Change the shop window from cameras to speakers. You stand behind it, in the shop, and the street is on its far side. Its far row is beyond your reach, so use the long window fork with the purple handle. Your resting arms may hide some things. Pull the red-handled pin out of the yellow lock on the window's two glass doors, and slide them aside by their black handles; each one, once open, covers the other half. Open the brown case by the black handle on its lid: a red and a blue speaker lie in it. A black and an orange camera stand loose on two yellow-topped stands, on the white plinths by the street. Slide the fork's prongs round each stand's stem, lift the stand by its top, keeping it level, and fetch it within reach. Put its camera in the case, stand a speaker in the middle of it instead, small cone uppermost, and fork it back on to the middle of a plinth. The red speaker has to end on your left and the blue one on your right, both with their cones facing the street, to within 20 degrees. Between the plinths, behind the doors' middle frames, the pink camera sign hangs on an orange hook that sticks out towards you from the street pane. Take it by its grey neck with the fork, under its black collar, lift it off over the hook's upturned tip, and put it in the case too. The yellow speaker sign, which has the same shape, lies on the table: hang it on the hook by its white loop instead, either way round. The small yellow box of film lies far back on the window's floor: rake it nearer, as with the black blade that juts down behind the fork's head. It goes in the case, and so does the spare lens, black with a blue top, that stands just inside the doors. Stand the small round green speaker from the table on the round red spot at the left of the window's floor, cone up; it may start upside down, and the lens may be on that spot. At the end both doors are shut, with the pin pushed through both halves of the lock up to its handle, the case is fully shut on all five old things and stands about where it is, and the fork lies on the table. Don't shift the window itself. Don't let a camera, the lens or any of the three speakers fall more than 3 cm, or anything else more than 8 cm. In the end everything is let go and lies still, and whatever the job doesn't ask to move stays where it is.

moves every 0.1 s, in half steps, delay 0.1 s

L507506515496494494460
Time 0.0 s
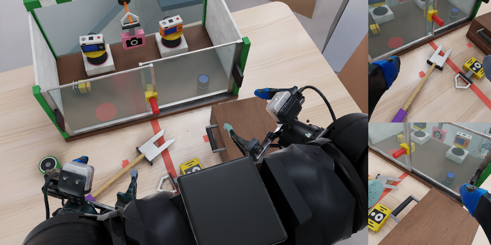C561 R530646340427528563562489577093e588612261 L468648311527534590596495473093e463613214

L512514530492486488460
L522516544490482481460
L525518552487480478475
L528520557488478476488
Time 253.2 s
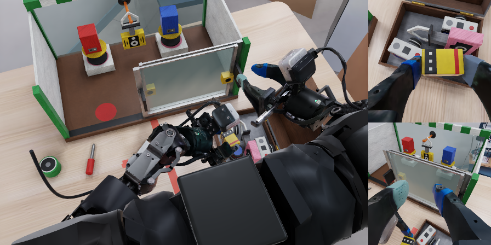C561 R530627349431521569571500570031e600575304 L530674337568564536547500412042e465631274

L515504495500506500490
L517504496501506498490
L514508497500506500490e499492519
L514510497499506502490e499492521
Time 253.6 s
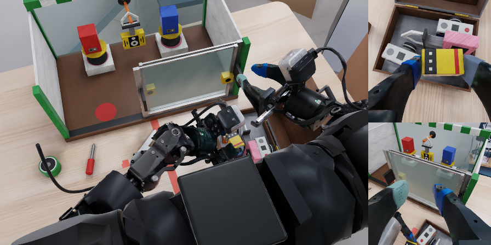C561 R530627349431521569571500570031e600575304 L533675336569564534544500410042e465630276

L511508500502506501490
L507506498
L503504499
hold
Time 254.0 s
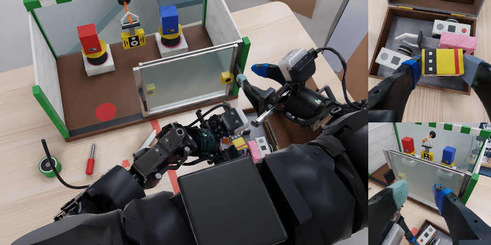C561 R530627349431521569571500570031e600575304 L534676336570564532541500409042e465629278

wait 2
L503510499
L504516500
L503518499
L503514497
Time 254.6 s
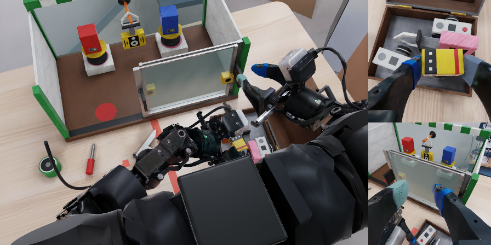C561 R530627349431521569571500570031e600575304 L535678336570564532541501409042e466629279

L501516496
L501516496
L501518498
L501514498
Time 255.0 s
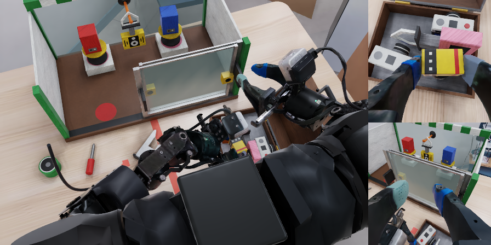C561 R530627349431521569571500570031e600575304 L535681336570564532541501409042e467629279

L501508496
L501504496
L501504498
L499504497
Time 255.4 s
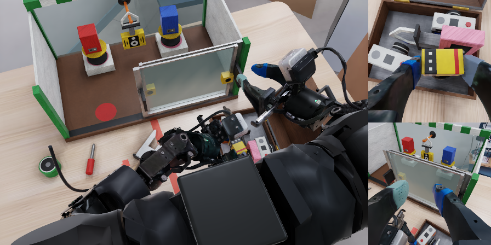C561 R530627349431521569571500570031e600575304 L535682336570563532541501409042e468629279

L500504496
hold
hold
L500500500500500500515
L500500500500500500515
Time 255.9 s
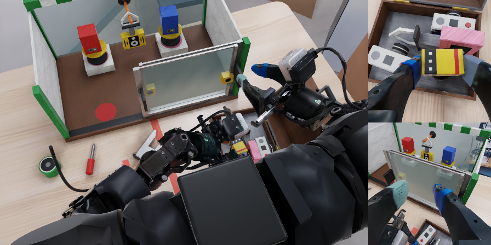C561 R530627349431521569571500570031e600575304 L536682336570563532541501409043e468629279

L500500500500500500510
hold
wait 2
L489478496
L478458492
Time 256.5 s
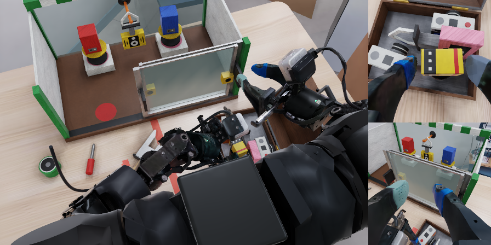C561 R530627349431521569571500570031e600575304 L535681335570564531540501408055e467629279

L476456491501498498500
L474464490501494498500
L462474488501488498500
L447480489501484498500
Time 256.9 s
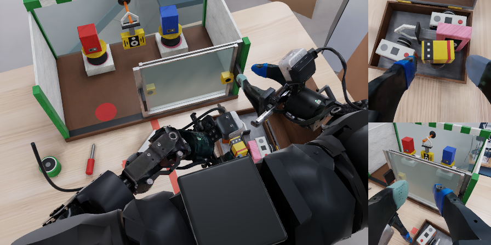C561 R530627349431521569571500570031e600575304 L530675333569565533542502409055e460629275

L434490488499480497510
L431496491499478497510
L428498492499476497506
L457496495501484498500
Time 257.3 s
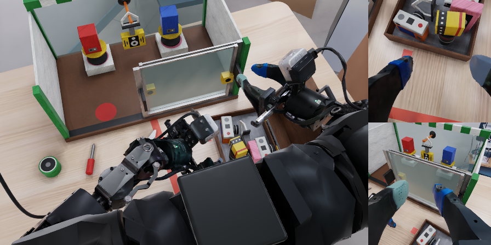C561 R530627349431521569571500570031e600575304 L517674331564565541554501416064e452628267

L455498496501484498500
L442500495501480496500
L423504495501476498500
L449504494500484500500
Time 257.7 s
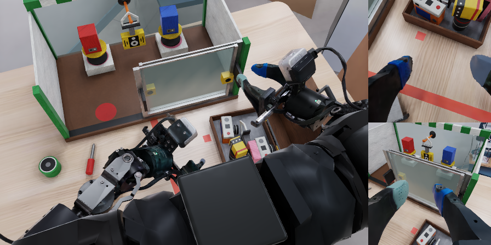C561 R530627349431521569571500570031e600575304 L505674329559564549564501423065e447626260

L453500495501484498500
L437500496501478498500
L421506494500474500500
L448504496500484500500
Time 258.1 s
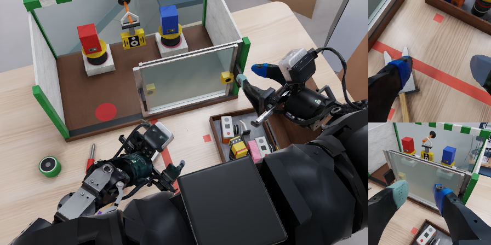C561 R530627349431521569571500570031e600575304 L494675328552564557573501432065e443623254

L453502495499484497500
L437500496501478498500
L422506492500476500500
L446504495500484500500e498492476
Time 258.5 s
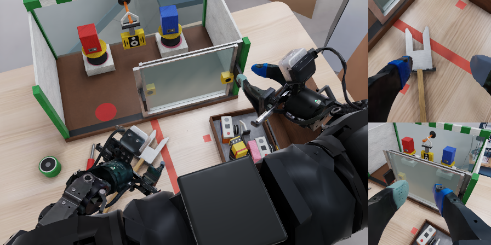C561 R530627349431521569571500570031e600575304 L482675327544564563581500442065e440620249

L446504495500482500500e500494477
L434504494500478500500
L423508490498476499500
L444506496500482500500
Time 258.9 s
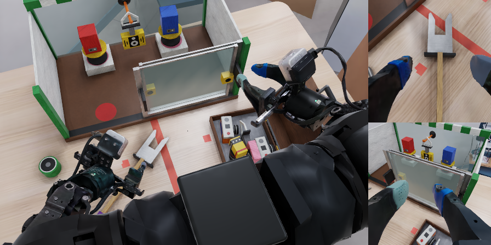C561 R530627349431521569571500570031e600575304 L471676326536564568588500453065e439618244

L445506494500482500500
L434504494500478500500
L417506493499476502500
L445504494500482500500
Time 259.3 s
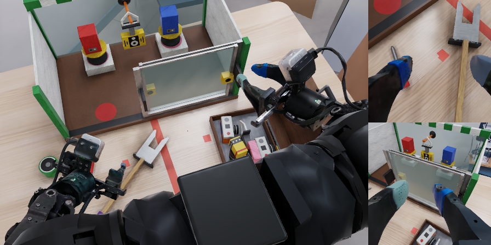C561 R530627349431521569571500570031e600575304 L458677325527564572594500465065e438615242

L445506494500482500500
L434506493500478500500
L418506491499476502500
L443504494499484502500
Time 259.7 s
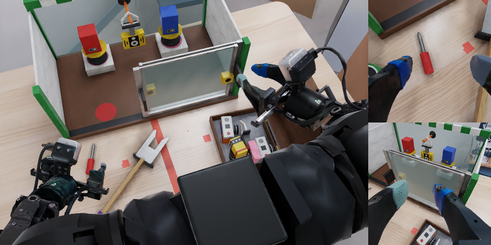C561 R530627349431521569571500570031e600575304 L447678324517564575598500478065e437614241

L445504494500482500500
L436506495503478499500
L430508493502478501500
L448506496500484500500
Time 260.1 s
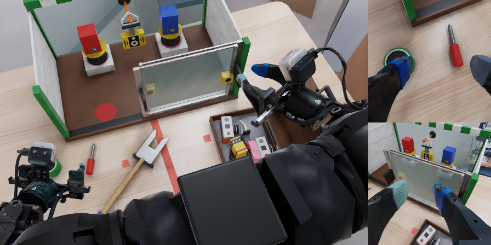C561 R530627349431521569571500570031e600575304 L434680323506564577600500491065e436613240

L460504500500488500500
L465504502500490500500
L466500504502490501500
L474500505503490499500e509512504
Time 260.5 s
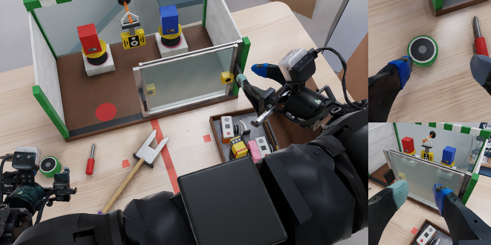C561 R530627349431521569571500570031e600575304 L426682321500566575600501499065e436613241

L481498506503494499500e508510501
L485502505503496499500
L487510501500496500500
L488508504502494501500
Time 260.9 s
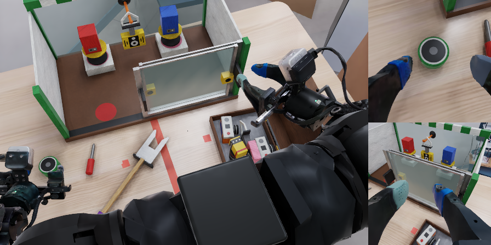C561 R530627349431521569571500570031e600575304 L422683321497565576600501503065e438615241

L486504508
L489506507
L492502505
L498498506
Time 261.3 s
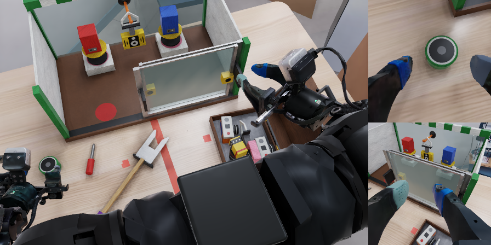C561 R530627349431521569571500570031e600575304 L420684322495564576600501506065e438616243

L498496506
L500496506
L500496504
L500496504
L499496504
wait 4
L504512508
L505524515
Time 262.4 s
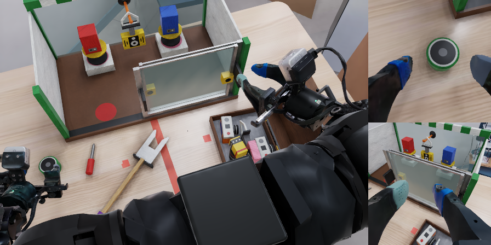C561 R530627349431521569571500570031e600575304 L420684323495564577600501506065e439617244

L505526515
L501522509
L500516506
L499516504
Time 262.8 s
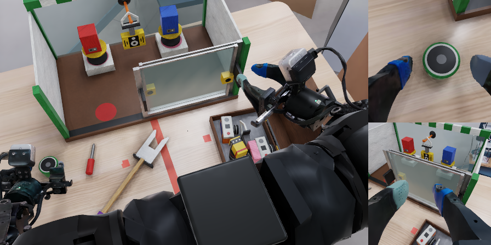C561 R530627349431521569571500570031e600575304 L420688326495563577600501506065e440620248

L500516504
L498516506
L500516506
L499512502
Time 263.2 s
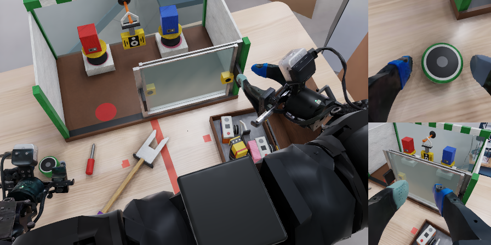C561 R530627349431521569571500570031e600575304 L420690327495563577600501506065e442621251

L500506500
L499504497
L501502498500502500468
L501502498500502500468
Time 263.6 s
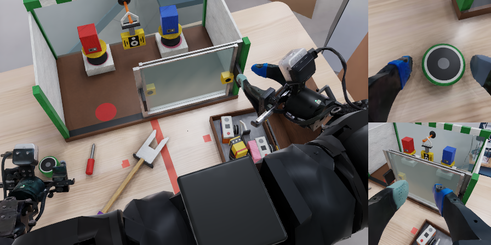C561 R530627349431521569571500570031e600575304 L420691328495563577600501506059e442622252

L499502497500500500481
L501502498500500500489
L501502498500500500489
L501502498500500500489
hold
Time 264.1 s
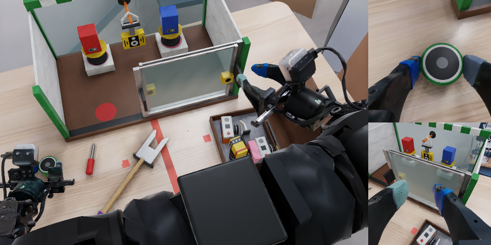C561 R530627349431521569571500570031e600575304 L420691328495563578600501506045e442622252

hold
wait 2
L500482500
L502462501
L515456510
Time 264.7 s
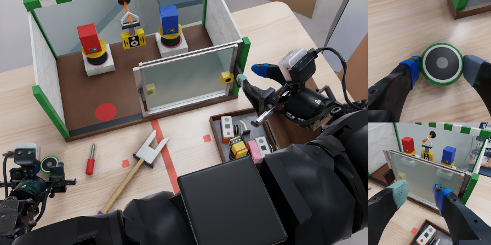C561 R530627349431521569571500570031e600575304 L422690328496564577600500504045e442622251

L519460518502496501490
L543470529503494499490
L556474538503492499490
L555480536503492499490
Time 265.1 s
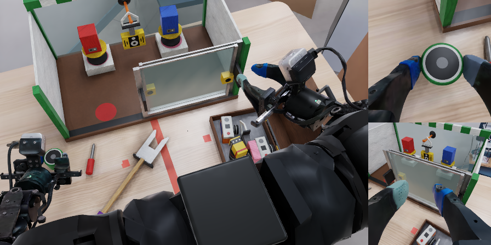C561 R530627349431521569571500570031e600575304 L427684331493564576600502508045e441620248

L555482542504492500490
L553488546503492499490
L560486552503492497490
L537484539
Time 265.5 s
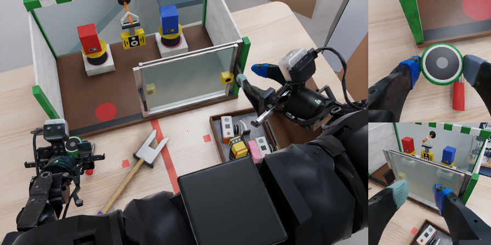C561 R530627349431521569571500570031e600575304 L437682339488564576599501515046e445624251

L530486541502496501490
L529490554499492502490
L536486565504492500490
L533492561503494499490
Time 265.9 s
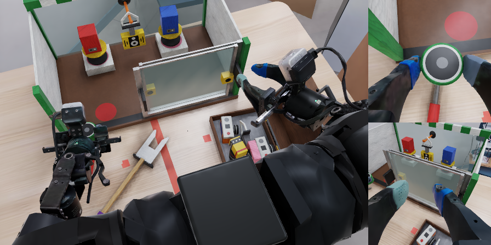C561 R530627349431521569571500570031e600575304 L445681348485563576598501519046e450627258

L516498553
L507496539
L501498532500496500490
L501502530
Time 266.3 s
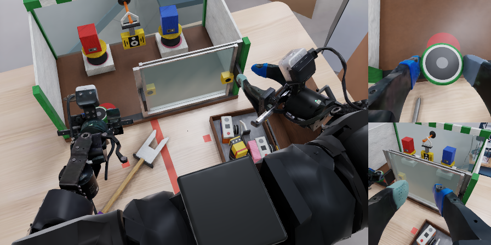C561 R530627349431521569571500570031e600575304 L449680357483563576598500521046e454629267

L503498531
L498498523
L495500519
L497500518
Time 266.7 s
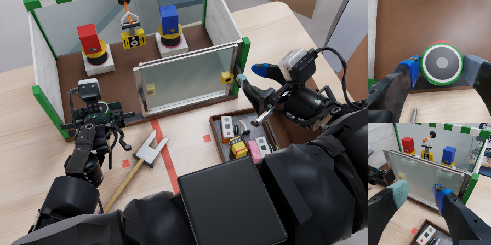C561 R530627349431521569571500570031e600575304 L449681362482564575597501523046e456628272

L497500518
L496500518
L496500518
L496500516
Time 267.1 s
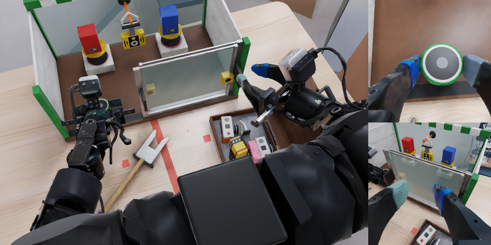C561 R530627349431521569571500570031e600575304 L449683364482564575597501523046e458627276

L498498510
L498496506
L499494504
L500494504
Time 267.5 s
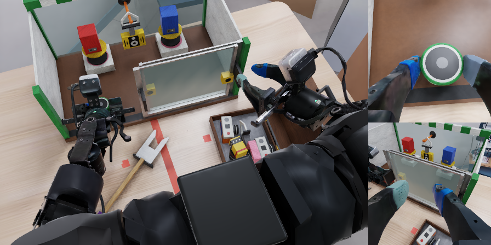C561 R530627349431521569571500570031e600575304 L448683365482564574597501523046e458627277

L499494504
L499496504
L499496504
hold
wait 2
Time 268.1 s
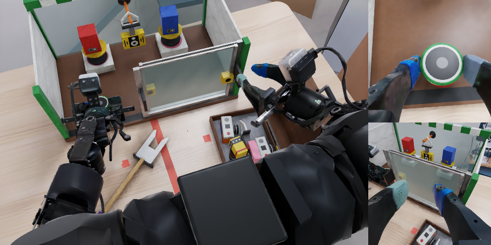C561 R530627349431521569571500570031e600575304 L448682366482564575597501523046e458627278

L500508500
L502514501
L504518501
L504512501
L502512501
